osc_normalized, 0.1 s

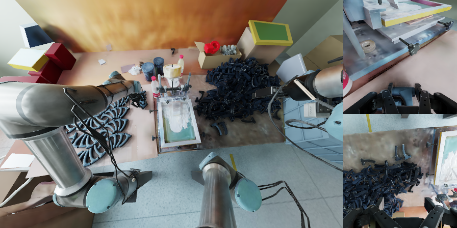R 374 -368 411, 46 1 -89, -1 100 1, 88. L 557 247 28, -37 -57 -73, -85 53 1, 51. Camera 109 30 747, 46 -1 -89, 0 -100 1

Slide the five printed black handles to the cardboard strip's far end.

[0.000, 0.000, 0.000, 0.000, 0.000, 0.000, -1.00, 0.008, 0.001, -0.002, 0.000, 0.000, 0.000, 0.07]
